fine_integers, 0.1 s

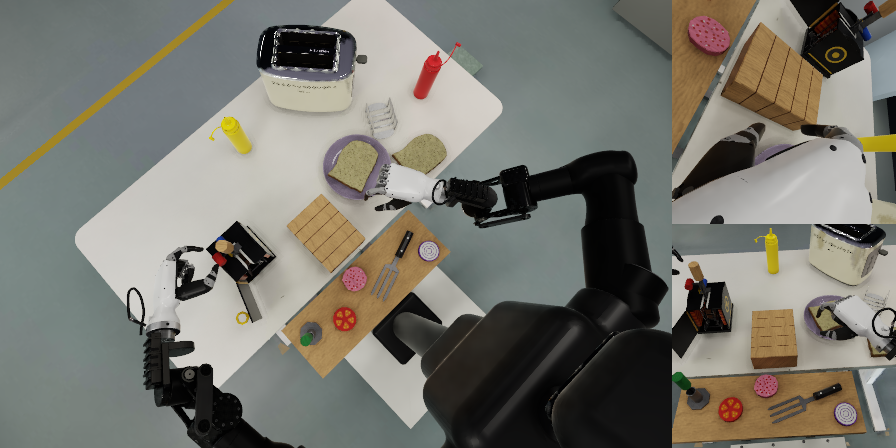R 428 -101 138, 29 74 -60, 77 20 61, 35, tips -21 113 186, -22 168 203, -34 117 152, -55 123 145, -76 129 139. L 581 254 230, 0 -89 -45, 100 0 0, 42, tips 20 126 171, 22 202 183, 30 145 130, 52 150 125, 74 154 119. Camera 347 99 953, 13 -12 -98, -71 -71 0
42793,-10136,13754,-13711,-23186,-13207,3477,-2097,11292,18591,-2165,16841,20313,-3391,11745,15198,-5493,12310,14511,-7599,12919,13944,58083,25391,22991,15485,15433,-9522,4162,1986,12585,17124,2190,20172,18324,3033,14520,13031,5214,15003,12467,7366,15399,11921

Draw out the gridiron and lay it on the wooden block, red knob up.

42800,-10148,13726,-13697,-23196,-13205,3142,-2098,11279,18595,-2163,16854,20313,-3391,11745,15198,-5493,12310,14511,-7599,12919,13944,58111,24725,22757,15475,15439,-9523,4856,1988,12616,17126,2193,20138,18325,3033,14520,13031,5213,15003,12467,7365,15399,11919
